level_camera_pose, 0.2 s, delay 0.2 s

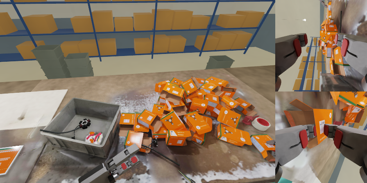R 834 745 370, 8 66 75, 7 -75 65, 23. L -9 633 274, 83 1 56, -1 100 0, 105. Base. Camera 788, 0 63 78, 100 0 0
R709686342508566575507425565023 L498658318583501556499600500105 B500500500

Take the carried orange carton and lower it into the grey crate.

R709683343508561579507421561007 B500500501
